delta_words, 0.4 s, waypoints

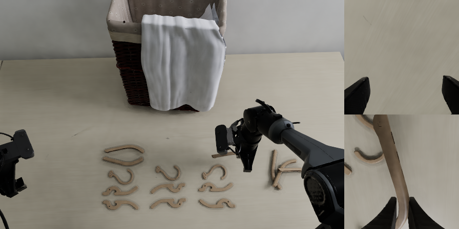R 220 789 292, 1 100 -3, 8 3 100, 12. L -424 732 207, -2 100 2, 54 2 -84, 80. Camera 855, 1 88 48, 100 -1 0

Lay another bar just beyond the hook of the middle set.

R left 155 down 9 away 7 tipnear 3 ccw 3 tipright 2 close 12 L right 0 tipaway 0 open 1
